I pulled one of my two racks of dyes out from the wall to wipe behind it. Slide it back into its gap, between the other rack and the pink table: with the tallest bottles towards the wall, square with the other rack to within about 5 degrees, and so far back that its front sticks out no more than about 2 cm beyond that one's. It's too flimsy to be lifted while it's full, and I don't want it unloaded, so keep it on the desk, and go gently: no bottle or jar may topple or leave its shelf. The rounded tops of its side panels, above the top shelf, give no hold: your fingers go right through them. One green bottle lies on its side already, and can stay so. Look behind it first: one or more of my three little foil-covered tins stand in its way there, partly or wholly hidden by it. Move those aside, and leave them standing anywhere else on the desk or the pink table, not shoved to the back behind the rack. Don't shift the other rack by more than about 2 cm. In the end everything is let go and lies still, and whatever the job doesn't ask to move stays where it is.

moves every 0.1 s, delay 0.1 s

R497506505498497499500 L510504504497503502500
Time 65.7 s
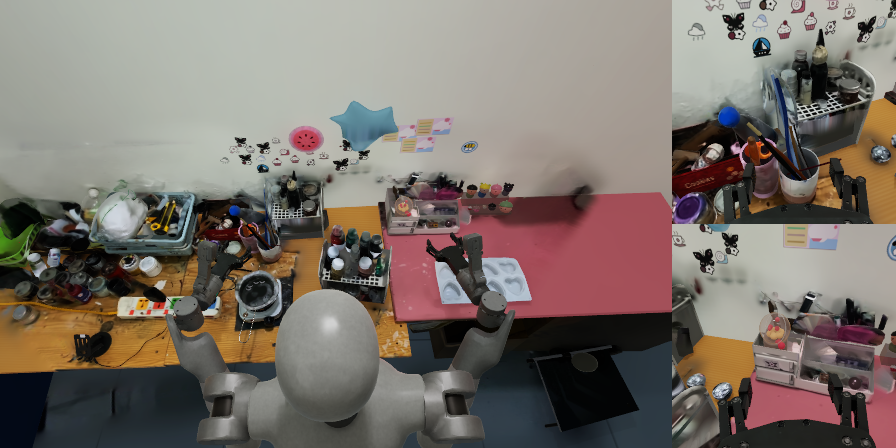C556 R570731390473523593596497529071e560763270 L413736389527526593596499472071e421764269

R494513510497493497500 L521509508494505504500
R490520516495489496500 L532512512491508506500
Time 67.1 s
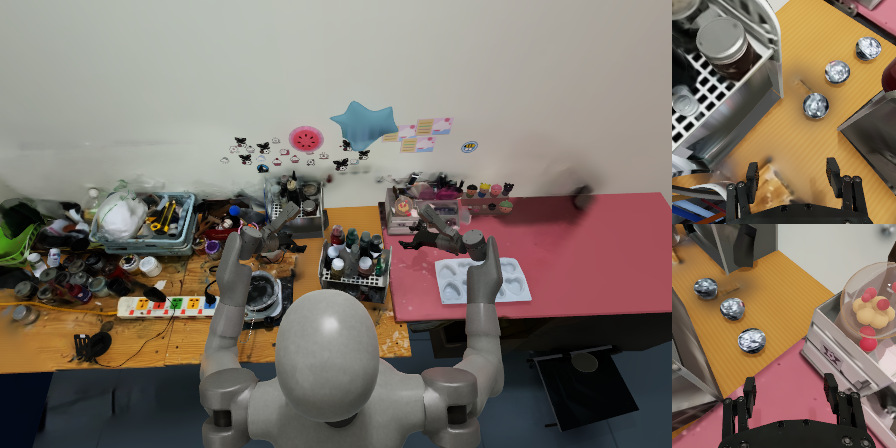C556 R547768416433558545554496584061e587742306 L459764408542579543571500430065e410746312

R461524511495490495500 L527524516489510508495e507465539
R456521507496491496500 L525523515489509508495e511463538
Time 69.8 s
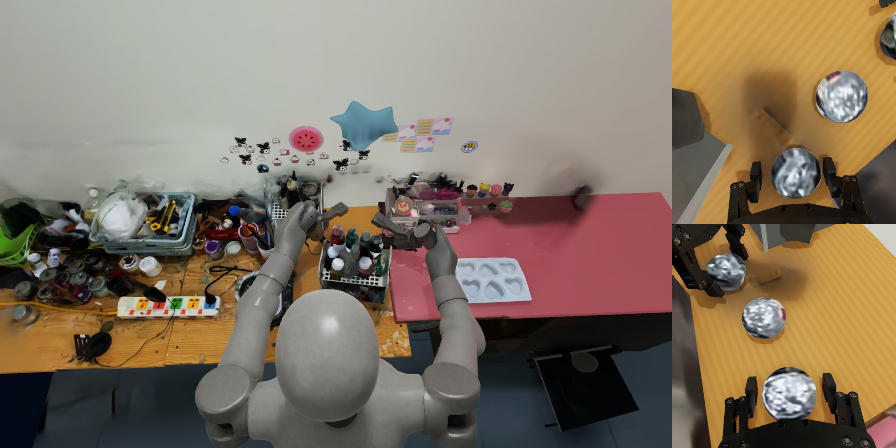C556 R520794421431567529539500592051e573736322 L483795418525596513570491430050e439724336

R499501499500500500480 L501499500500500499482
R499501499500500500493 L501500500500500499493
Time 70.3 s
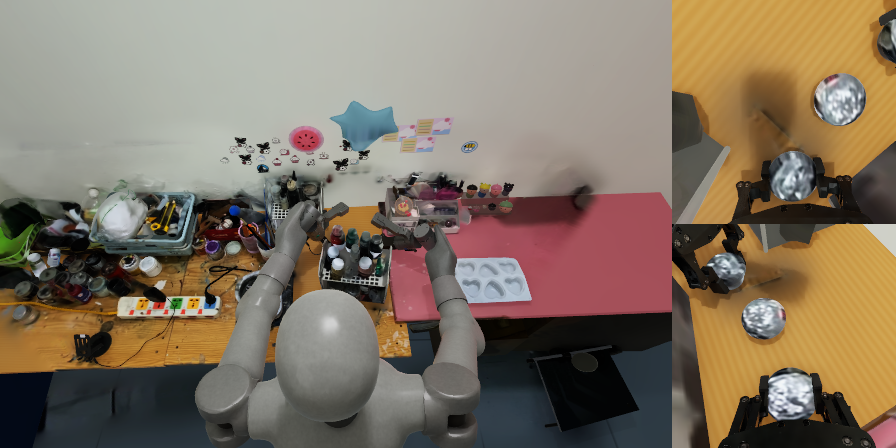C556 R520794421431567529539500592038e573736322 L483795418526596513570490430039e439724336

R504482498500500500504 L497487501
R509472499 L494481505
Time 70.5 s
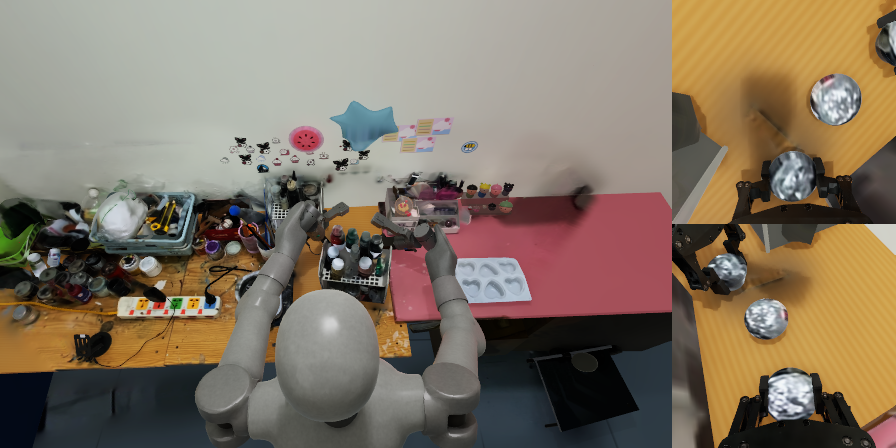C556 R521791420431567529539500592038e574736322 L483793418526596512570490430039e439723336

R510468498500500500490 L493478506
R509473499 L493481505
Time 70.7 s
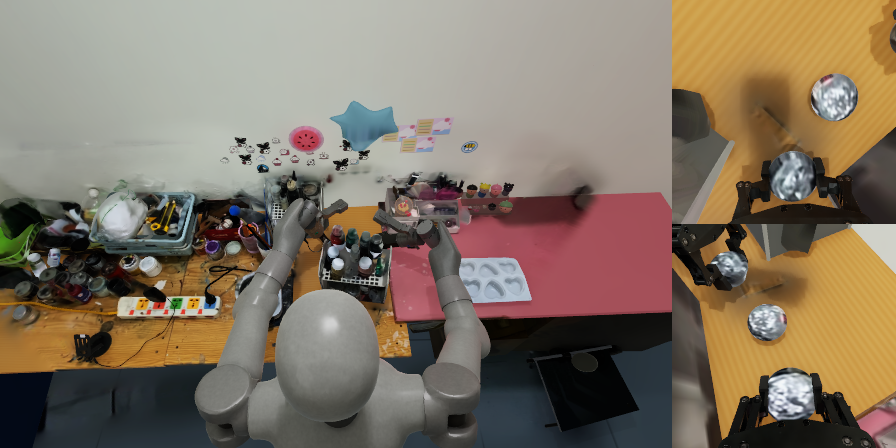C556 R523786419432567528539501592038e577735321 L482789419527596512570489430039e437722337

R506478500501500500504 L494486504
R503488500e510492500 L497493502
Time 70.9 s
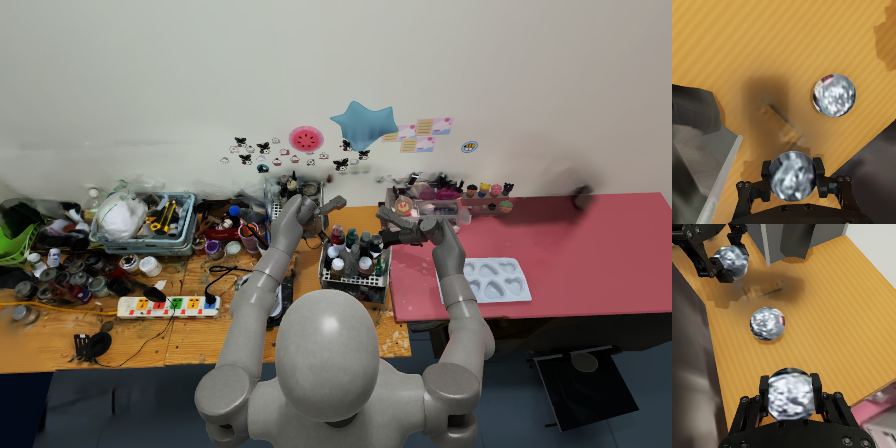C556 R524782419432567528539501592038e579734320 L481786419526596512570490430039e436720338

R501494501e507494501 L498497501
R502500500
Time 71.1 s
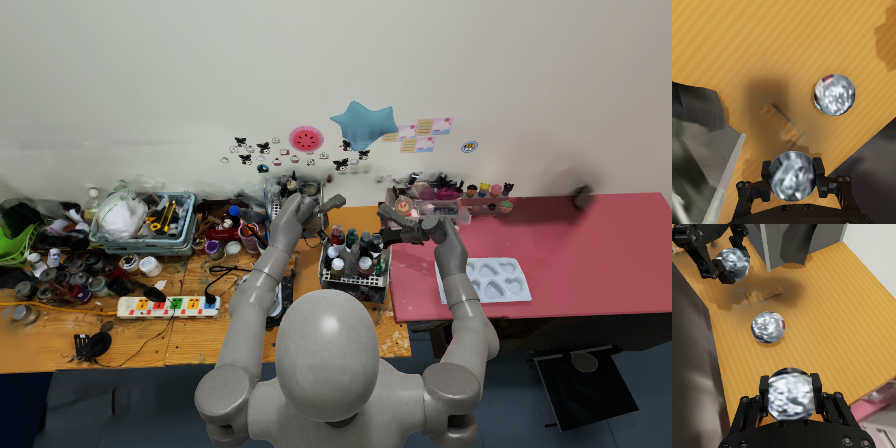C556 R524781419432567529539501592038e580733320 L481785420526596513570490430039e436720338

hold
hold
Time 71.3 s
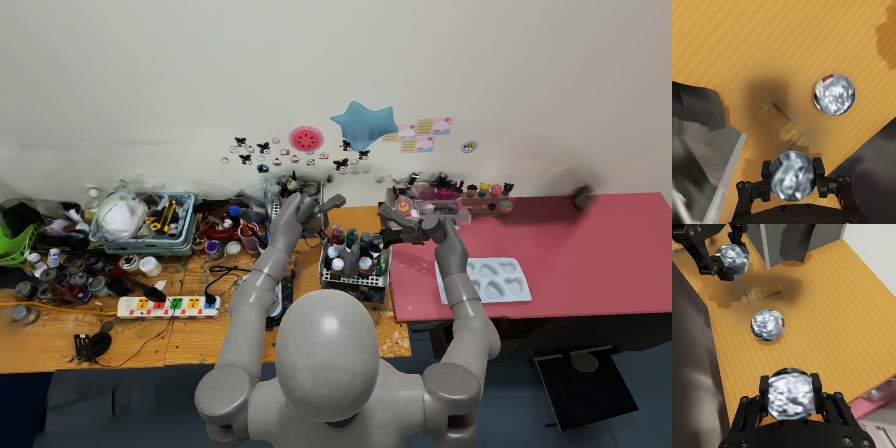C556 R524780419432567529539500592038e581733320 L480785420526596513570490430039e436720338

R500498501
hold
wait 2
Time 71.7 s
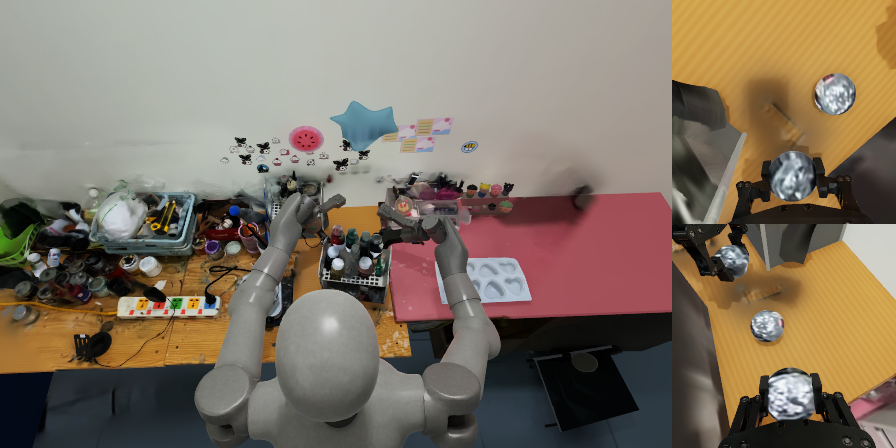C556 R524780419432567529539500592038e581733320 L480785420526596513571490430039e435720337

hold
R511503500500503500500 L490492500503503500490
R521506499500507500500 L480484501505507501490
R532511497500511501500 L473490491504508501490
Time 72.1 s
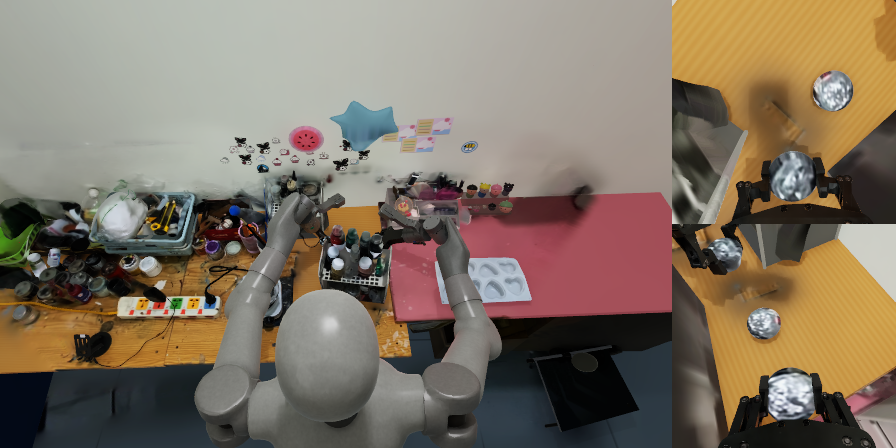C556 R529781420433567532543500590038e583734318 L476782419526595514567493426039e430721337

R537513496500513501500 L476497481503508499490
R537510491499515500500 L478510473500506498490
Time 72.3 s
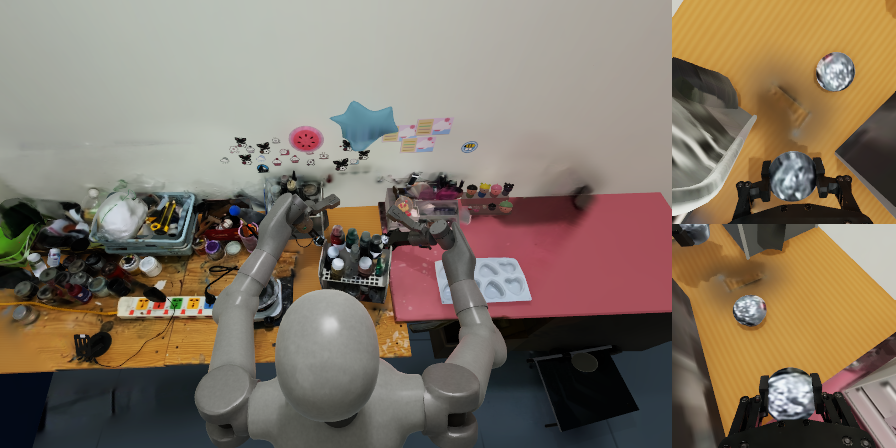C556 R536783419436566539552500586038e586736313 L472781416528595515563494422039e422723334

R531504487499515500500 L483515470498505498490
R520503485500512500500 L486521472497503500490e473507486
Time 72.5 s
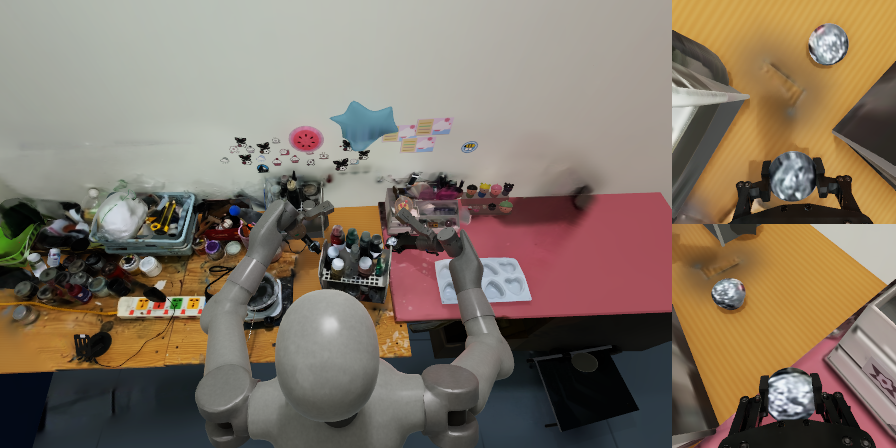C556 R543784417441567546561500579038e590738307 L468783410529595513560492420039e415726331

R512505484500510500500 L486526476496501502490e480504489
R504509489499505500500 L489525486497500503490
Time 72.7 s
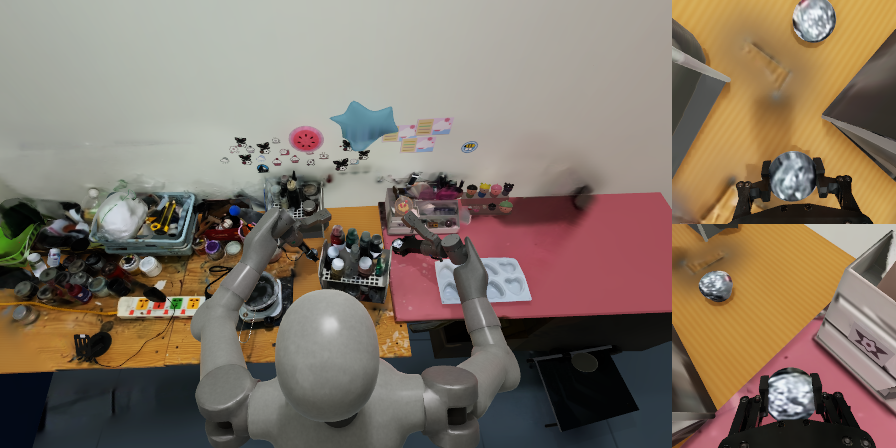C556 R546784415445567551567499574038e592740302 L465789405528595510560491420039e411728328

R501513495 L497521494
R500510500 L501514499
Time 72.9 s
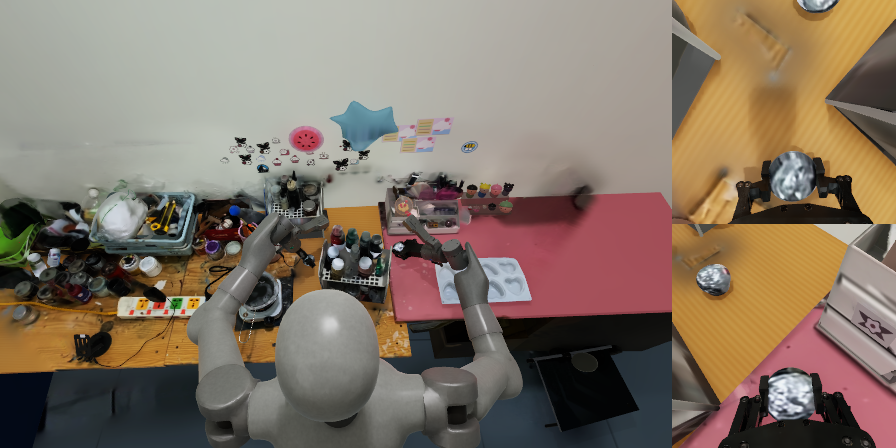C556 R547786414445567551568500574038e592741300 L464793403527596509560490421039e410729327

R499508499 L502508500
R499504499500500501521 L502502501500500500520
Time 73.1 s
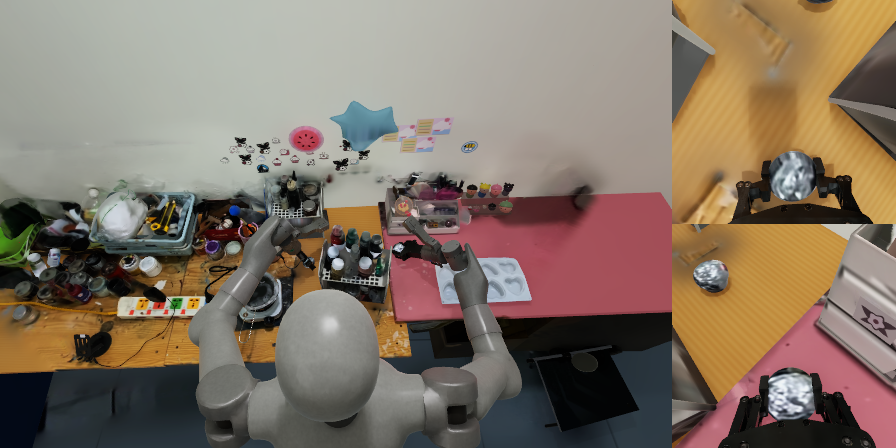C556 R547788414446567550568500574038e592741300 L464795403527596509560490421039e411730327

R499503499500500501521 L502500501500500500520e498496502
R499502499500500500515 L502499501501500500515
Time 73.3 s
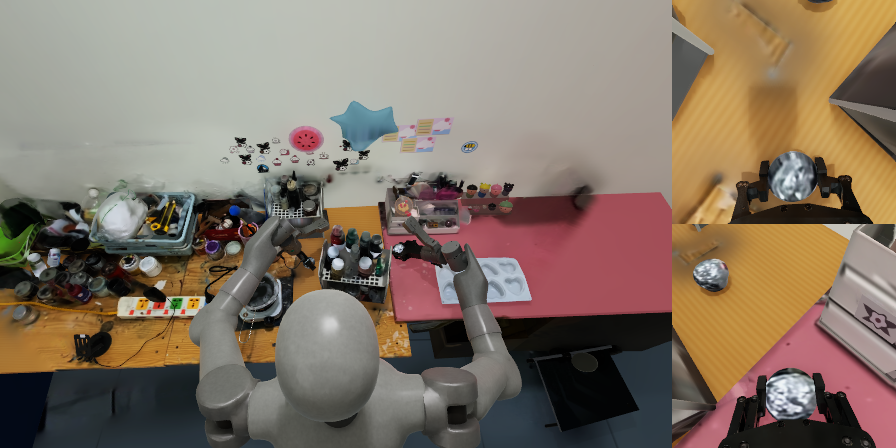C556 R547788414445567551568500574054e592741300 L465795403528596508560490421055e410729327

L498499502
hold
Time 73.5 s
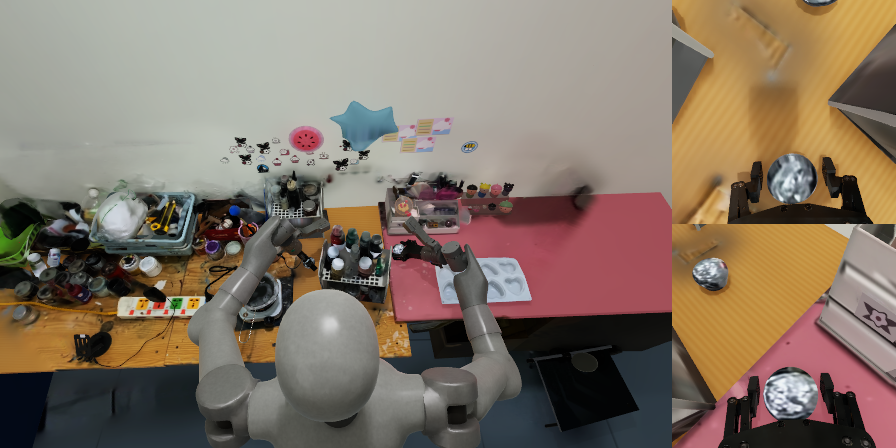C556 R547788413445567551568500574057e592741300 L464795403527596509560491421058e410729327

hold
hold
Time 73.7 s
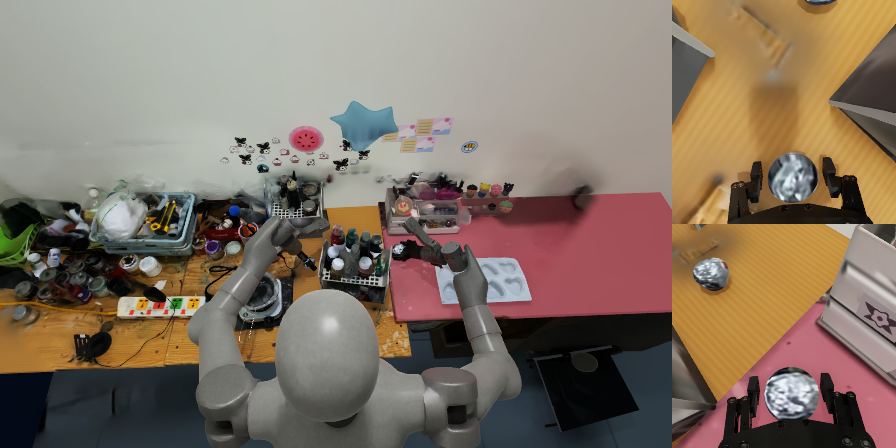C556 R546788413445567551568500574057e592741300 L464795403527596509560491421058e410729327

hold
hold
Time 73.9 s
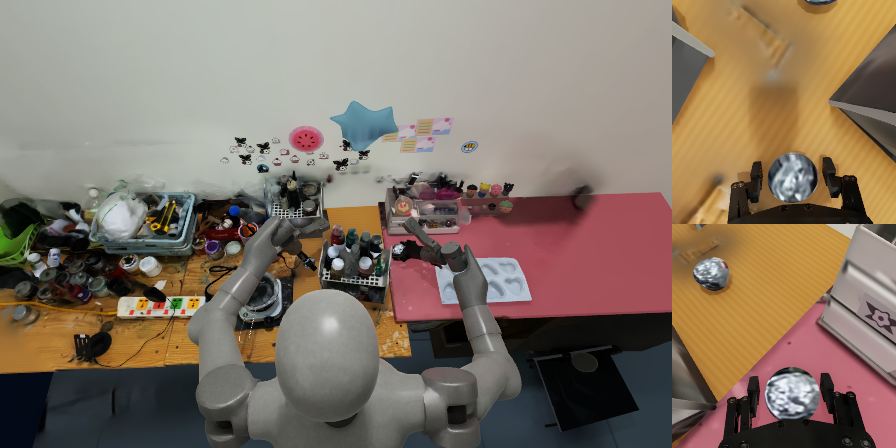C556 R546788413445567551568500574057e592741300 L464795403527596509560491421058e410729327

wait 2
R502486498 L500491500
R505472496 L500481500
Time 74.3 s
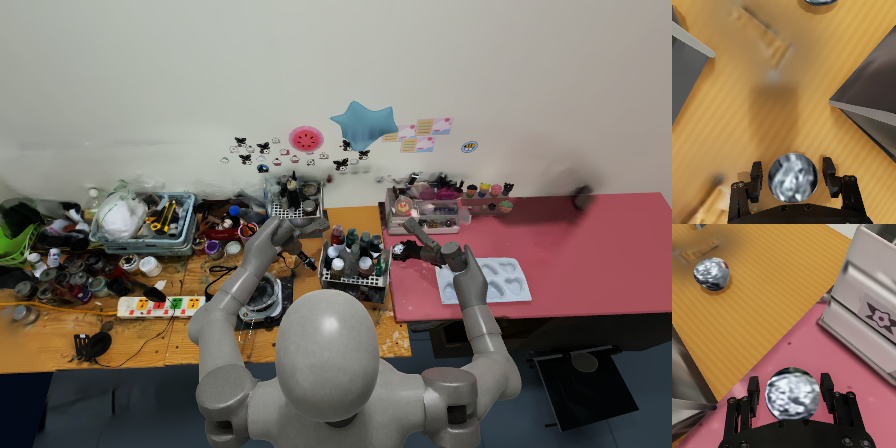C556 R546787413445567550568500574057e592741300 L464794403527596509560490421058e410728327

R510473481503506502500 L502476505503502496500
R513481465505512504500 L504476510506503493500
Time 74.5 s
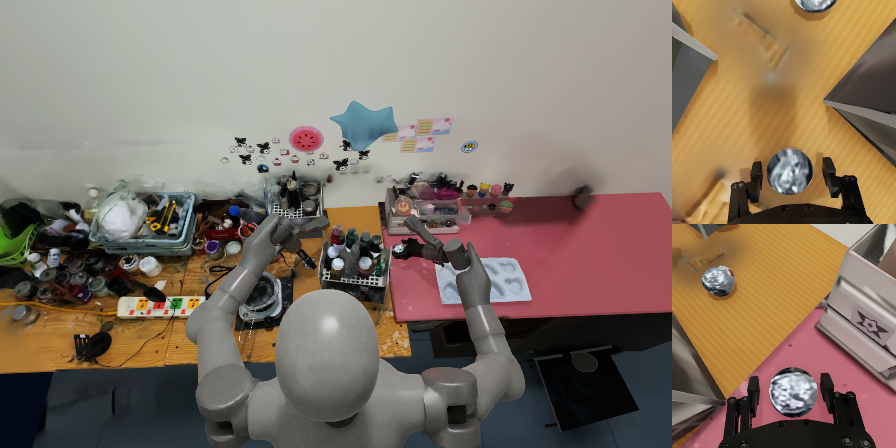C556 R548779411446564555571499571057e595741294 L465789404530595510559490420058e408727327

R511499451503515504500 L505481512508504491500
R508506449504516503500 L507485511508505491500
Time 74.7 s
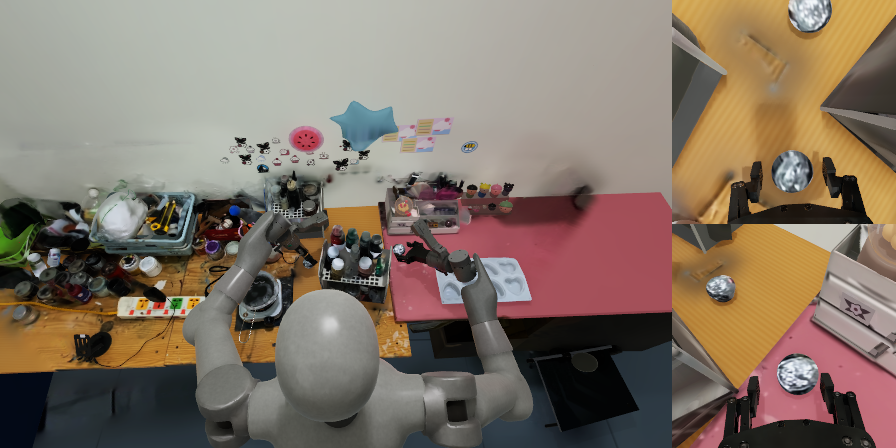C556 R551777402451561563578499562057e596744282 L466784406536592515556492417058e407727327

R500509448503517503495 L506488509508504491500e490502494
R495509448502517503495 L507488510509504490500e490502493
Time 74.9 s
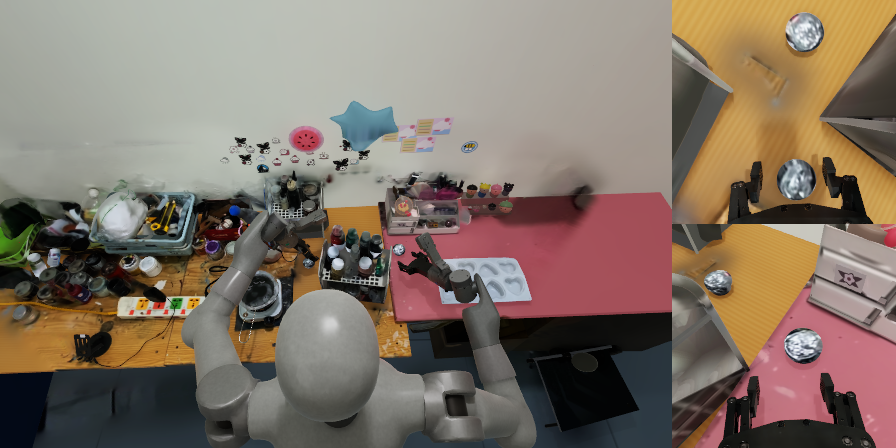C556 R552779392459558571586498551056e593747267 L468782409543588519553492415058e405728325

R489507450502517503491 L505490509509505491500
R488507451501518502493e452509436 L507490507508505491500
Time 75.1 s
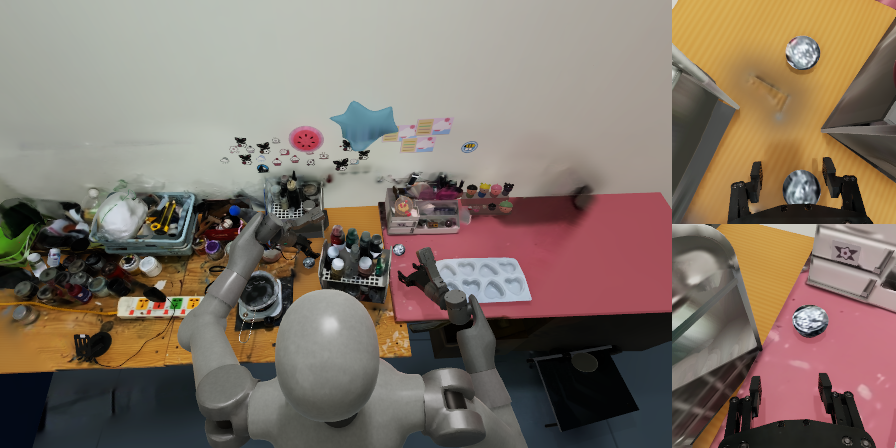C556 R551779383468556577592498540051e586750253 L469779411550583523549495413058e404729324

R484506452501517502490e447503439 L507490507508504491500
R482505454501517503493 L506491507508503491500
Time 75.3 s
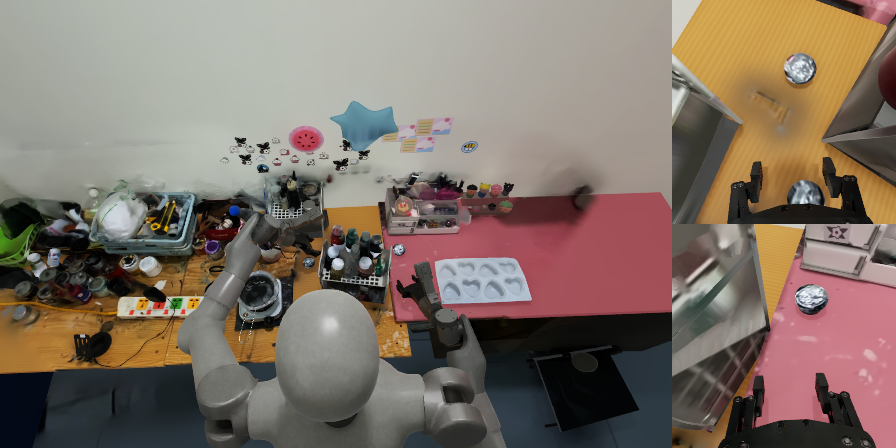C556 R549780373479554581596497527046e576751241 L471777412556578527546497411058e403730322

R477504459501517503492 L504493505506503494500
R474503463501518502495 L503495503504502496500
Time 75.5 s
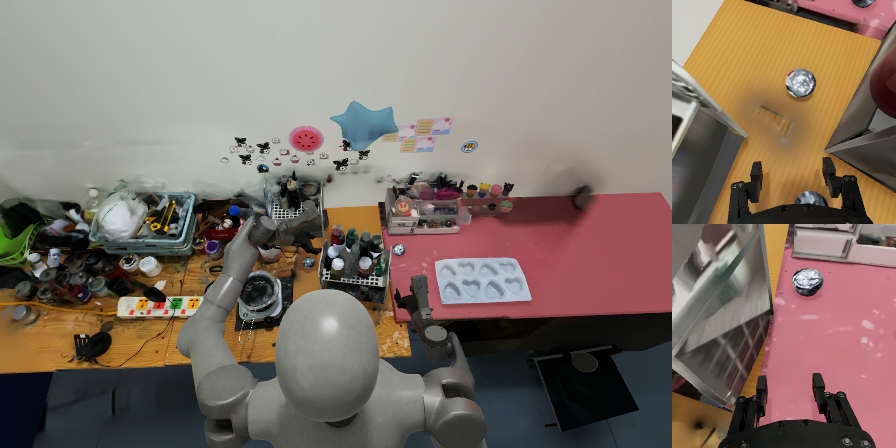C556 R546781365490553584599498514041e566749230 L472775413561574529544500410058e402731321

R465500475501517502495 L501497502502501497500
R457498486501517503500
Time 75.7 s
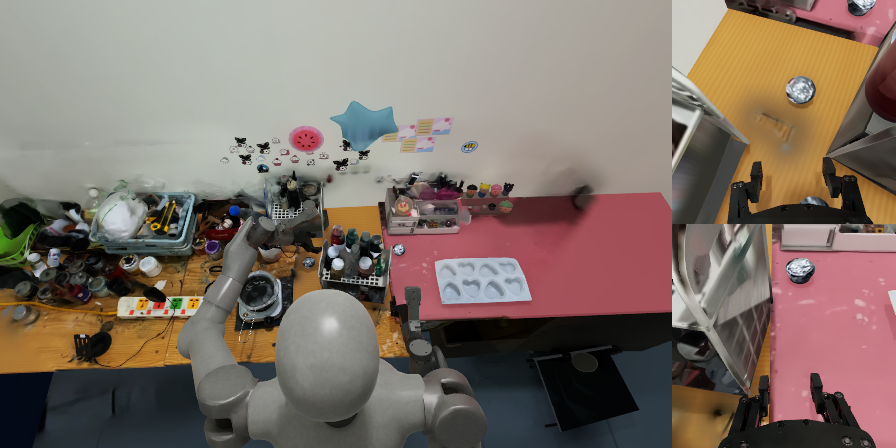C556 R540781359502552585600497499037e555747225 L473775414562572530543500410058e402732321

R459496496502513503500e473506505
R465498500502509503500e487510511
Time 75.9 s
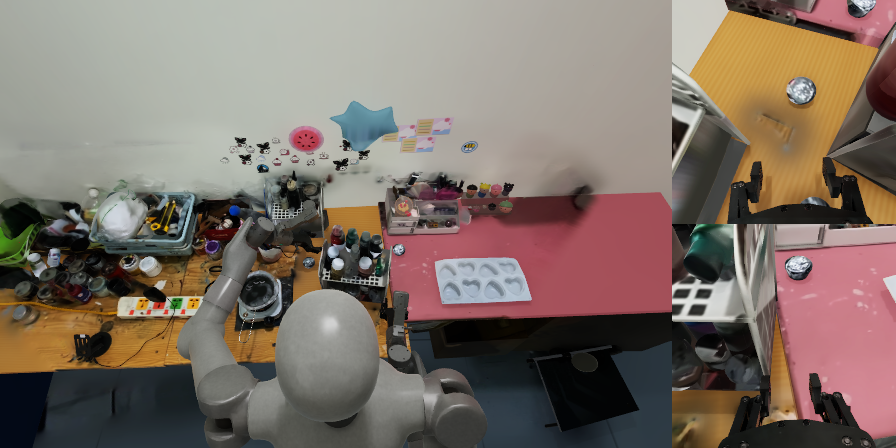C556 R533780358511551585599499487036e549748224 L473775414563572530543500410058e402732321

R480498503502503501500
R491500501
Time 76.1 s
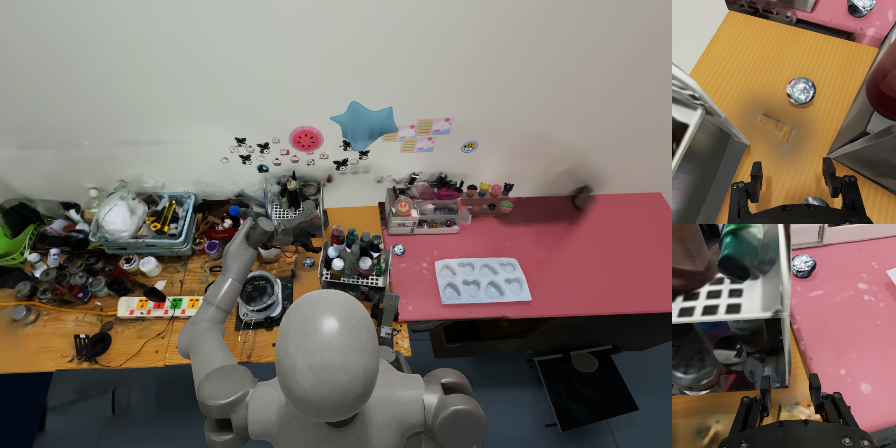C556 R528779358513550586599500484036e547749226 L473775414563572530543500410058e402732321

hold
hold
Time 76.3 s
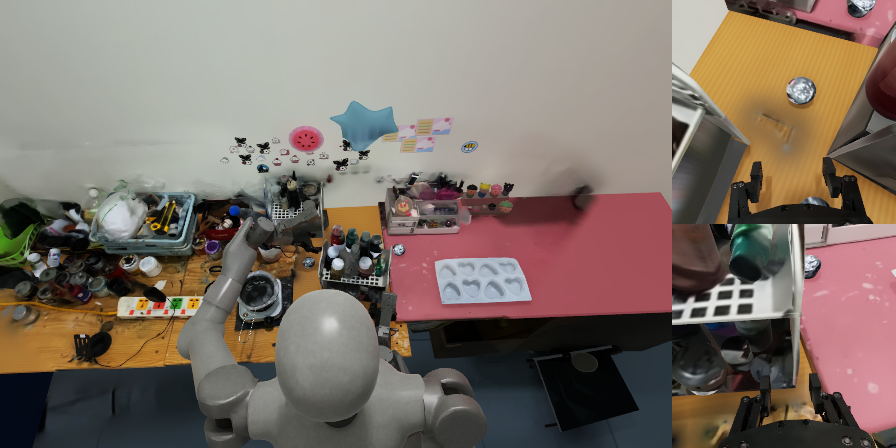C556 R528779358513549586599500485036e547749227 L473775414563572530543500410058e402732321

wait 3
R500501511
R502501522
R504498527500501500492e506520530
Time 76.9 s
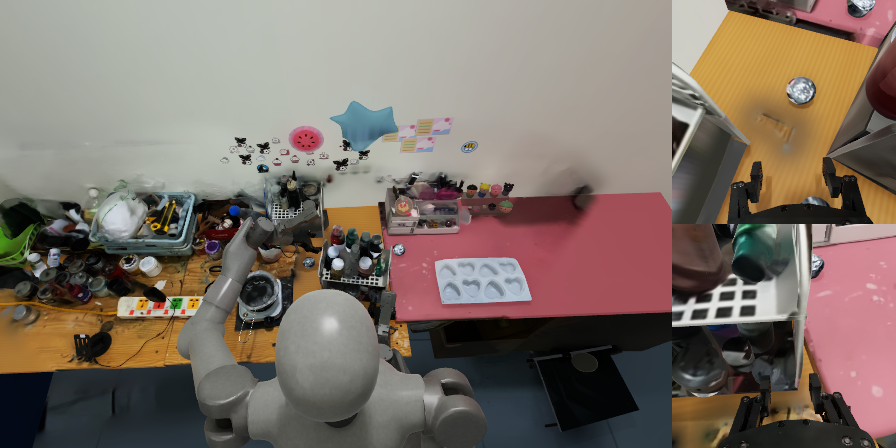C556 R528780362513550586599500485036e547752230 L473775414563572530543500410058e402732321

R504498526500501500492e512519532
R503496520501499499488
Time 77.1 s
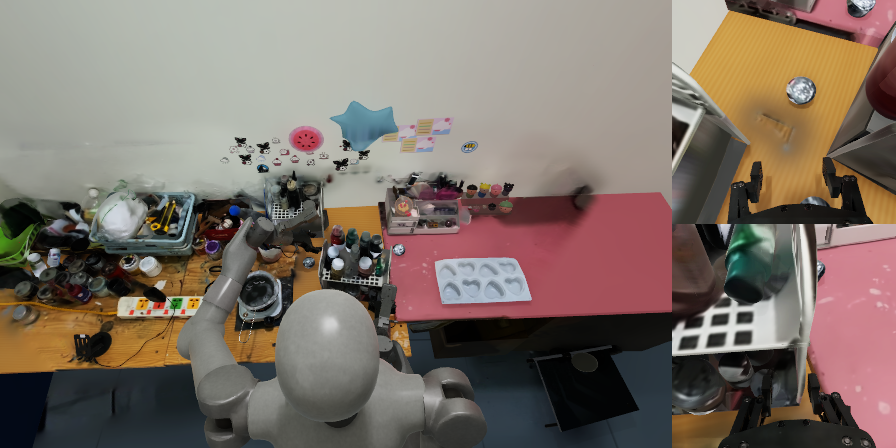C556 R529780367513551585599500484030e548755235 L473775414563572530543500410058e402732321

R503497513501500499492
R502499506501500500474
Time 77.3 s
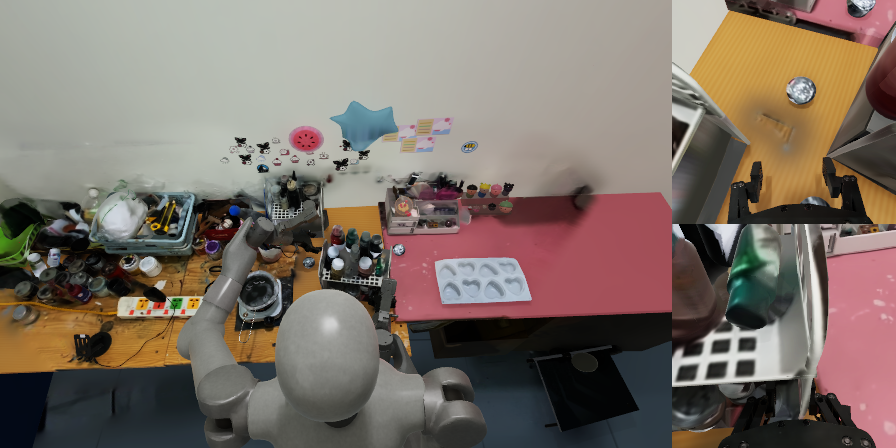C556 R529779370513550586599500485023e549757238 L473775414563572530543500410058e402732321

R501500502500500500477e508502505
R501500500500500500488e508501504
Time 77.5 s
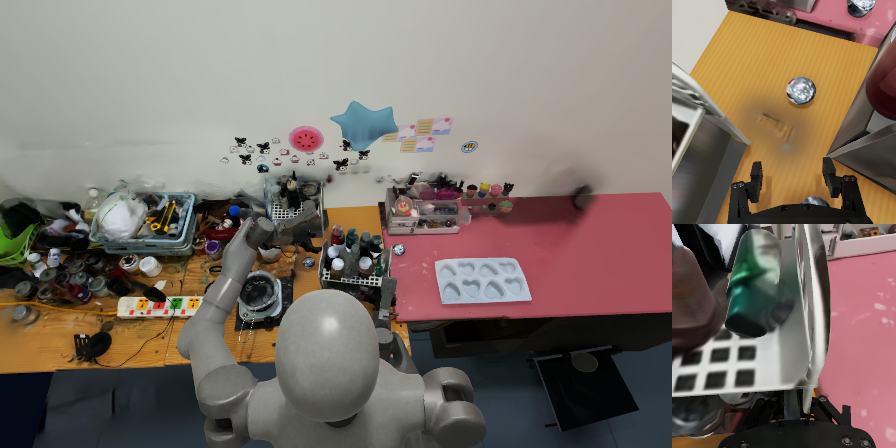C556 R530780370514550586599500484003e550757239 L473775414563572530543500410058e402732321

hold
hold
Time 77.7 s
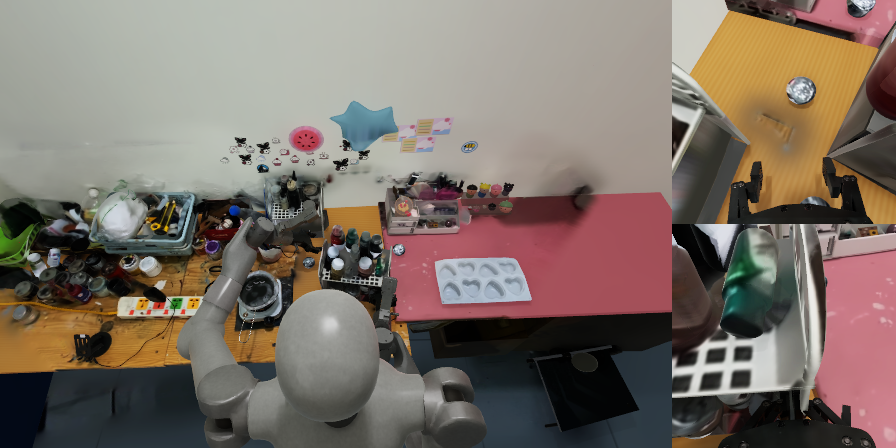C556 R530780370513550586599500485003e551757240 L473775414563572530543500410058e402732321

hold
R499499501
R500497501500498500498
R501497501500496500498e520500505
